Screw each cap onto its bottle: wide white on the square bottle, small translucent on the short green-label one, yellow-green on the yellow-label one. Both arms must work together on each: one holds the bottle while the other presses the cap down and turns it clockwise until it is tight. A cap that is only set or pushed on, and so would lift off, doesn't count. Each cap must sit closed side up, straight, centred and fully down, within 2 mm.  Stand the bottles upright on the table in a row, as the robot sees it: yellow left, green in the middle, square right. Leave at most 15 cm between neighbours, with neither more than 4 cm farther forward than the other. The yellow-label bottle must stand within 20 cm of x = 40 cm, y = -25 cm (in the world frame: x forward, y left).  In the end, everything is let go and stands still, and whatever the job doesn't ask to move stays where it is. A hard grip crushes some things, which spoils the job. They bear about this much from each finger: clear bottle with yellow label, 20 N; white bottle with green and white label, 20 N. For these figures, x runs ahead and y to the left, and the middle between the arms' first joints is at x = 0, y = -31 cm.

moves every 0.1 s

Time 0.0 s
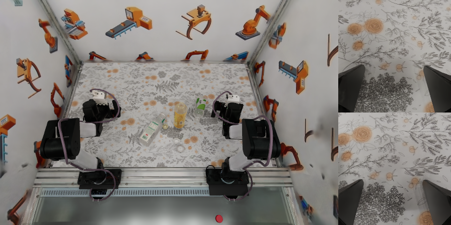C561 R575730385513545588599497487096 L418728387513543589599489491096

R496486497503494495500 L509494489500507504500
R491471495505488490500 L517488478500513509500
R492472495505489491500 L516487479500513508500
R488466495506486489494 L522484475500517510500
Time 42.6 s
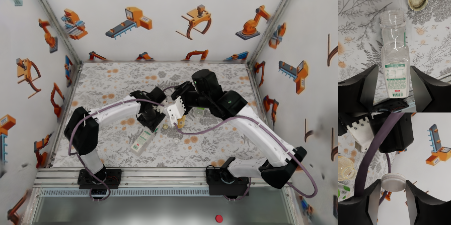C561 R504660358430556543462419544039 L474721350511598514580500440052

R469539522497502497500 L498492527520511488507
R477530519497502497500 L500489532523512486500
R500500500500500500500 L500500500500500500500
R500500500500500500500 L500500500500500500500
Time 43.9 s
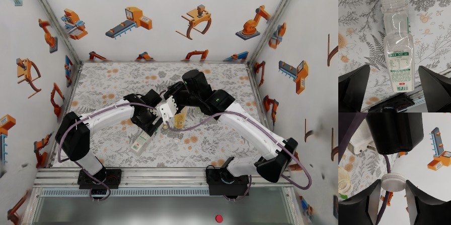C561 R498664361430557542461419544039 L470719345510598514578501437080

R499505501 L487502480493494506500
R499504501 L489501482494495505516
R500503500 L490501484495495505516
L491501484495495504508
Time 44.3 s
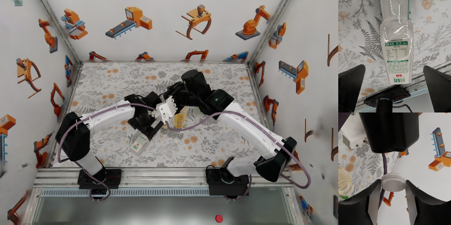C561 R498665361430558542460420545039 L467719341505599509580501440095

L491501485495496504500
L491501486496496504500
L492502485496496504500
L492502485496496504500
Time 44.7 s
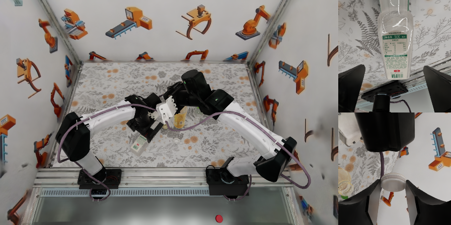C561 R498665361430558542460420545039 L466719338502600506581501442095

L492502487496496503500
L492502490497497503500
L493502492497498502500
L494502493498498502500
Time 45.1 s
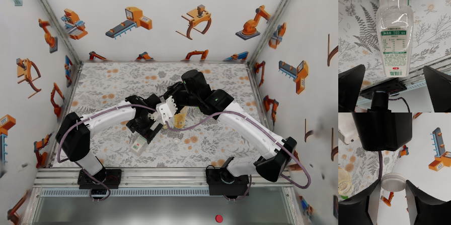C561 R498665361430558542460420545039 L466719337501600504582502443095

L495502494498498502500
L495502494
L495502494
L495502494
L495502495
L495502495
L496502495
L496502495
L495502495
L495502495
L495502495
L496502495
L496502495
L496502495
L496502495
L496502495
L496502495
L496502495
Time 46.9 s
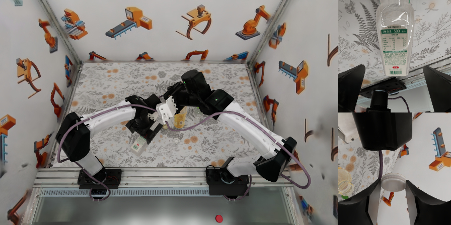C561 R498665361430558542460420545039 L465719336500600503583502444095

L496502496
L497501497
L499500498
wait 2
L500513499500499500495
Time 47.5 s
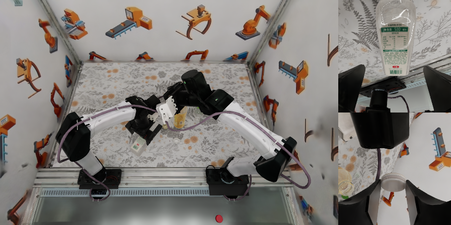C561 R498665361430558542460420545039 L464720335499600502583502444095

L501524499500499500495
L503525501
L509525506503499497494
L511524509503499496495
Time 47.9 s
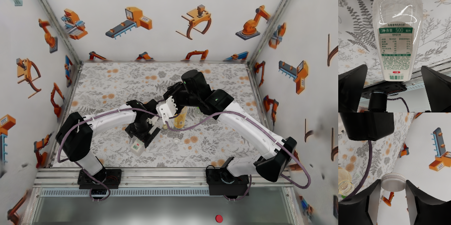C561 R498665361430558542460420545039 L463726333497600501583503445087

L510526508502499497494
L510523508502499498500
L510521508502499498494
L509519508502499498494
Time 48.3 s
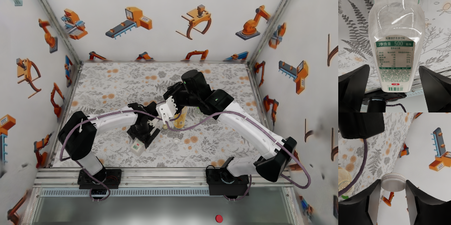C561 R498665361430558542460420545039 L463730333498600502584502445079

L508518507501499498494
L507518506501500499495
L506518506
L506518506
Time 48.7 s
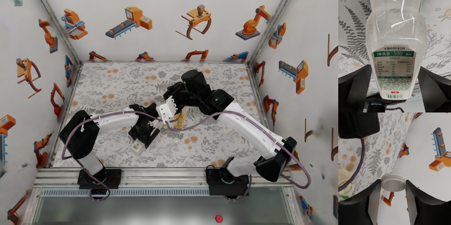C561 R498665361430558542460420545039 L464733334499600502584502445074

L506515506
L506512506
L505510505
L505509504
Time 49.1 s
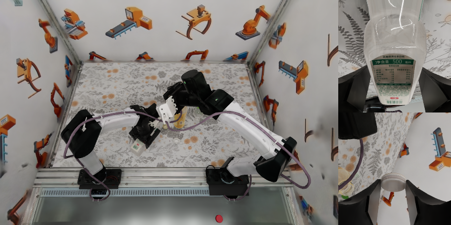C561 R498665361430558542460420545039 L464735334499600503584502445074

L503508503
L503506503
L502506503
L502506502
L502506502
L502506502
L502505502
L502505502
L502505502
L502505502
L502505502
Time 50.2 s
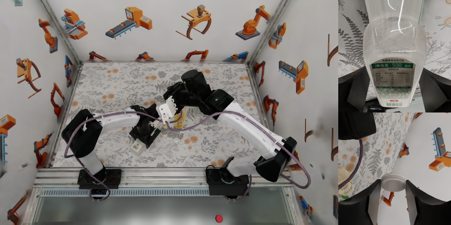C561 R498665361430558542460420545039 L465736335499600503584502445074

L502505502
L502503502
L501501501
hold
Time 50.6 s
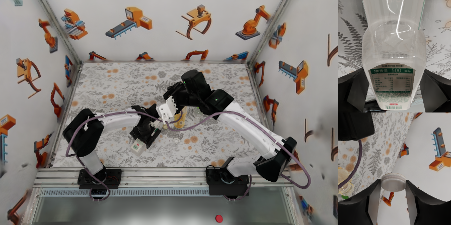C561 R498665361430558542460420545039 L465737335499600503584502445074

L500501501500500499495
L500501501500500500495
L500500501500500500494
L500500500500500500494
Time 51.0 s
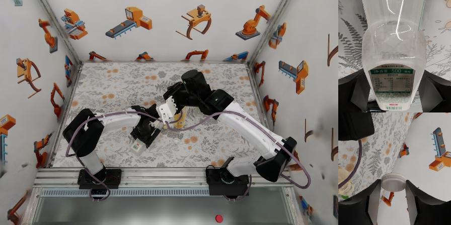C561 R498665361430558542460420545039 L465737335499600503584502445066

L500500500500500500494
L500500501500500500494
L500500501500500500494
L500500500500500500494
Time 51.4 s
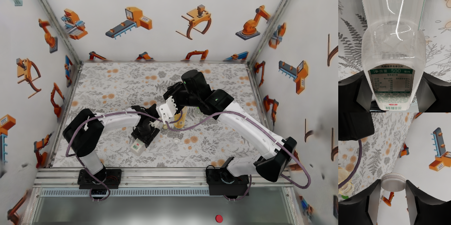C561 R498665361430558542460420545039 L465737335499600503584502445057

L500500500500500500494
L500500500500500500494
L500500500500500500495
L500500501500500500495
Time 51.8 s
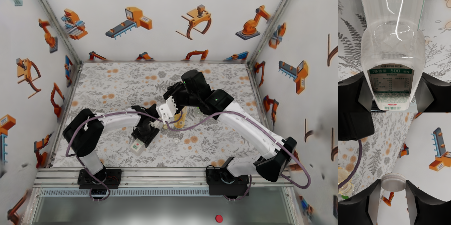C561 R498665361430558542460420545039 L465737335499600503584502445055

L500500501500500500507
hold
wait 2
R503504500500502500500 L500485502501500499500
R506507500500503500500 L500470503502501499500
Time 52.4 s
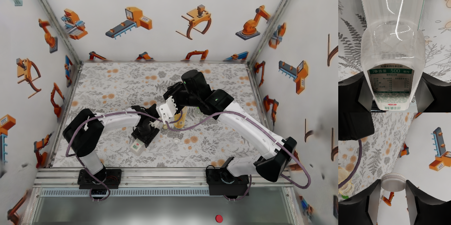C561 R498666361431558542460420545039 L465736335499600503584502445055

R506508500500503500500 L500468503
R498510504500502499500 L501461510508503498500
R490511509499501499500 L500459513512504498500
R489510508 L499462519517507498500
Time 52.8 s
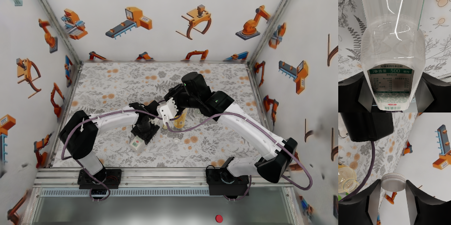C561 R499668361432560542459422547039 L466730337500600509583505445055

R489509508 L500466525522509497500
R492503507 L500470529525511497500
R493500506 L502473532527511496500
R493500506 L502477534528511496500
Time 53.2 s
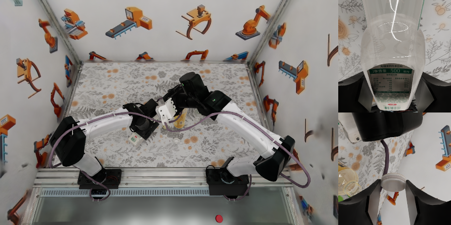C561 R499670361433562542459423548039 L465723344503596527578515439055

R493500506 L503478536529511496500
R493500506 L505476538530511495500
R493500506 L508473539531512494500
R493500506 L510470541532512493500
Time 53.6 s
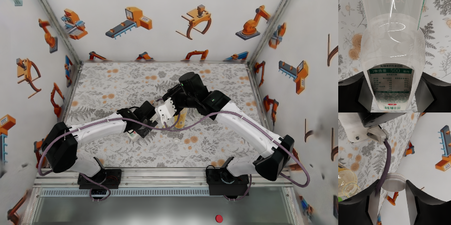C561 R498670362433561542459422548039 L464721351508588547571528436055

R495500504 L511469542532512492500
R497498503 L511467542533511492500
R499497501 L511465543533510492500
R499498501 L511462544534510491500
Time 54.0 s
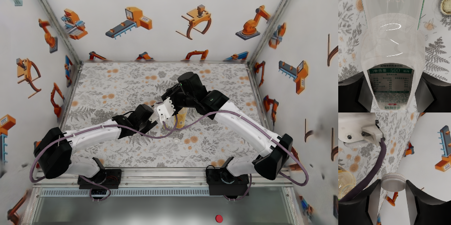C561 R497670362433561542459422548039 L466719358518575563564540434055

R499498501 L511459546535510490500
R499498501 L510456546535509490500
R499498501 L511453546536510489500
R499498501 L513450545536511488500
